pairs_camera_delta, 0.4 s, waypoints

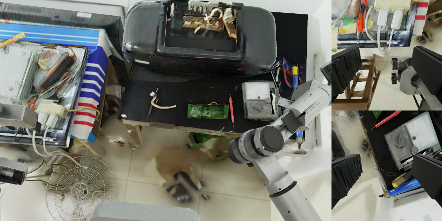R 369 14 1054, -24 21 95, 44 -85 30, 72. L -445 49 1020, 2 30 95, 100 8 -5, 72. Camera 1155, 0 -30 -95

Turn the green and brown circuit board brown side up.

R: position x=-143 y=-24 z=+65 rotation rx=+5.3 ry=-15.7 rz=-18.1 | L: position x=+0 y=+0 z=+0 rotation rx=+0.0 ry=+0.1 rz=+0.0
